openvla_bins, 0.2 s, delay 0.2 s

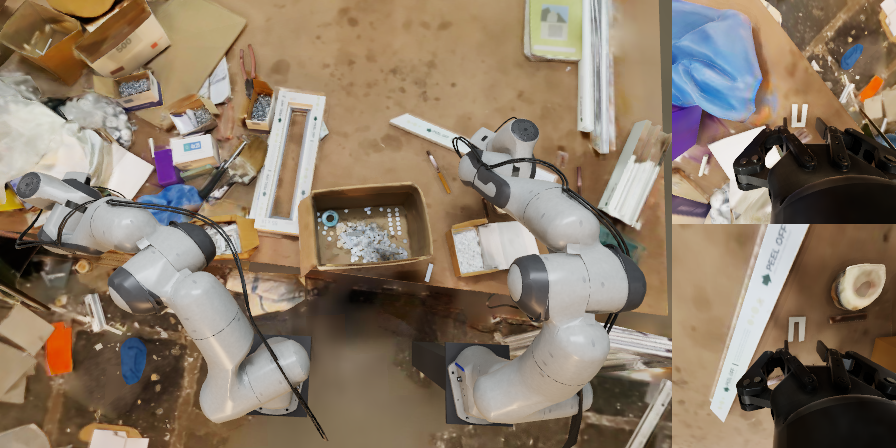R 462 -160 1293, 0 21 98, 1 98 -21, 54. L -739 -23 1275, 0 21 98, -78 61 -13, 54. Camera 1285, 0 -20 -98

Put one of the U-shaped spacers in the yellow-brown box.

128 128 128 128 128 128 159 128 129 132 128 128 128 158
